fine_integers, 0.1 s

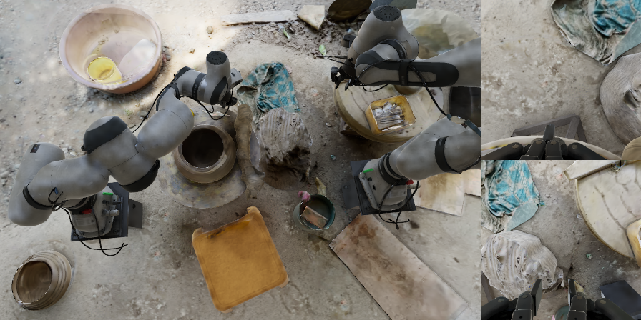R 330 -442 529, 0 0 -100, -30 -95 0, 35. L 387 37 348, 2 0 -100, -34 -94 0, 0. Camera -230 -1 1448, 30 -1 -95, -9 -100 -2
33028,-44203,52895,31036,-4843,-19,3473,38713,3709,34759,-30943,5393,-334,0

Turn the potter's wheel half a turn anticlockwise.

33034,-44189,52899,31039,-4842,-23,3426,38780,8512,34761,-30958,5393,11,0
